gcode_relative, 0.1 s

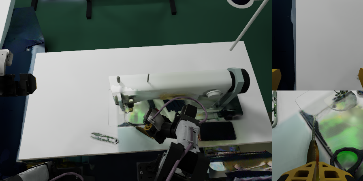R 172 -164 41, 30 70 -65, 84 -51 -16, 2. L 276 259 309, 48 0 -88, -2 -100 0, 94. Camera -29 -103 885, 41 -3 -91, -7 -100 0

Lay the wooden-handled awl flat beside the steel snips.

T1 G91 G1 X6.3 Y-9.1 Z3.0 A-0.4 B-2.3 C-4.2 S1.1
